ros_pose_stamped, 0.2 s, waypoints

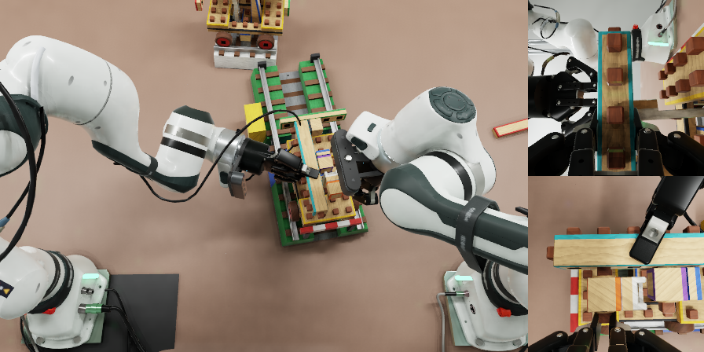R 189 -161 212, -3 24 -97, 99 16 1, 13. L 215 -83 214, -34 -94 1, 1 -1 -100, 32. Camera -93 19 1035, 35 1 -94, 0 -100 -1
right_pose: {position: {x: 0.1892, y: -0.1614, z: 0.2125}, orientation: {x: -0.642, y: -0.757, z: -0.083, w: 0.090}}
right_gripper: {position: 0.0133}
left_pose: {position: {x: 0.2154, y: -0.0832, z: 0.2135}, orientation: {x: -0.124, y: -0.693, z: 0.700, w: 0.118}}
left_gripper: {position: 0.0323}

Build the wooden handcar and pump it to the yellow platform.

right_pose: {position: {x: 0.1891, y: -0.1586, z: 0.2124}, orientation: {x: -0.644, y: -0.755, z: -0.083, w: 0.091}}
right_gripper: {position: 0.0003}
left_pose: {position: {x: 0.2154, y: -0.0832, z: 0.2135}, orientation: {x: -0.124, y: -0.694, z: 0.699, w: 0.117}}
left_gripper: {position: 0.0000}
